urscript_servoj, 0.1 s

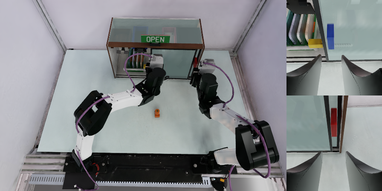R joints 15 78 37 31 17 4, 413 -243 191, 98 -4 -17, -4 -100 0, 37. L joints -49 115 79 20 -45 -11, 447 -26 183, 98 -4 -18, -4 -100 -1, 32. Camera -169 6 955, 51 2 -86, 2 -100 -2
servoj([0.2540, 1.3601, 0.6409, 0.5362, 0.2926, 0.0613]) # right
rq_move(147) # right
servoj([-0.8539, 2.0038, 1.3774, 0.3499, -0.7886, -0.1870]) # left
rq_move(159) # left

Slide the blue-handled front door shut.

servoj([-0.8510, 2.0022, 1.3775, 0.3594, -0.7850, -0.1917]) # left
rq_move(156) # left
